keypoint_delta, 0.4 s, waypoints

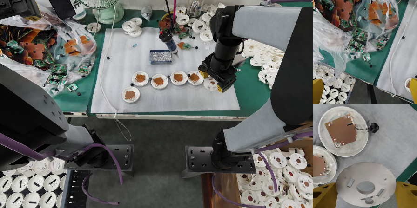R 201 486 333, 9 100 -1, 59 -6 -80, 58. L -327 246 329, -17 88 45, 92 -1 38, 93. Camera 768, 0 89 45, 100 0 0

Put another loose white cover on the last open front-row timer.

R345490469499498492474504505 L500500500
